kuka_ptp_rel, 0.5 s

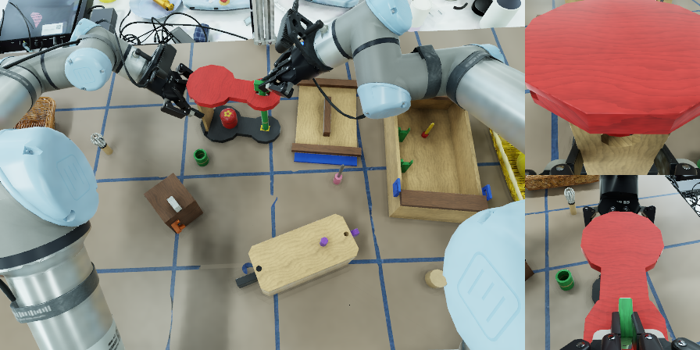R joints 95 -61 89 -137 -49 -66, 676 3 208, 16 68 -71, 98 -22 1, 13. L joints -81 -137 -70 -87 45 122, 717 169 88, -17 -74 -65, -98 22 0, 64. Camera 174 -3 817, 41 3 -91, -3 -100 -4

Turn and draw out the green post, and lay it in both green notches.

R: PTP_REL {A1 -0.03, A2 -0.49, A3 -0.31, A4 0.84, A5 0.01, A6 -0.03}
R: GRIP(0.0)
L: PTP_REL {A1 0.00, A2 -0.03, A3 0.45, A4 -0.40, A5 0.00, A6 0.00}
L: GRIP(23.7)
